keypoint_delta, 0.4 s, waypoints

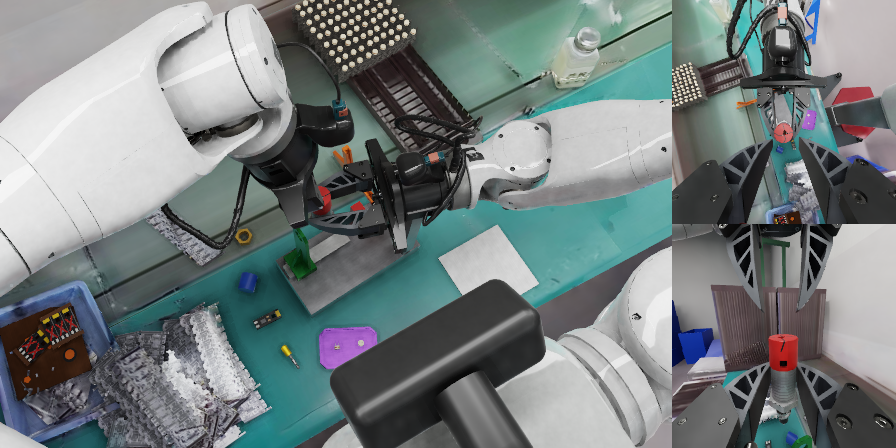R -20 770 309, -97 1 -23, -23 1 97, 24. L -29 691 306, 26 96 6, 23 0 -97, 41. Camera 1071, 0 93 36, 100 0 0

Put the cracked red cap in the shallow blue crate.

R500500500494500523505499477 L507536505504499495501500504
